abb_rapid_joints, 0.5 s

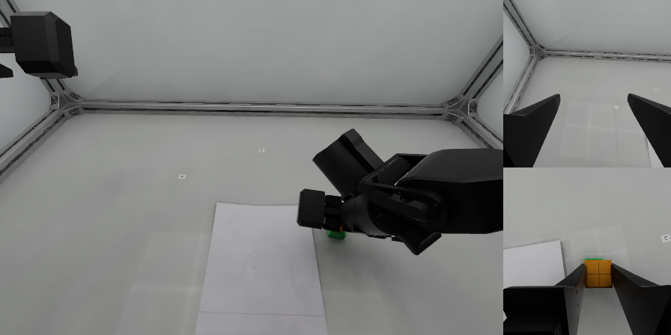R joints 37 86 40 -24 22 44, 271 -170 63, 48 -11 -87, -19 -98 2, 26. L joints 1 71 74 -44 -1 -1, 356 307 309, 76 4 -65, 5 -100 0, 86. Camera 42 11 439, 70 -1 -72, -1 -100 1
T_ROB_R: MoveAbsJ [36.9,85.7,39.5,-23.7,22.0,44.1], vmax, fine, tool0;
T_ROB_R: g_MoveTo 26.4;
T_ROB_L: MoveAbsJ [1.5,71.0,74.2,-43.7,-0.9,-1.1], vmax, fine, tool0;
T_ROB_L: g_MoveTo 86.0;

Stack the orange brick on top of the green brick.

T_ROB_R: MoveAbsJ [36.1,89.2,37.9,-18.0,21.5,42.7], vmax, fine, tool0;
T_ROB_R: g_MoveTo 13.8;
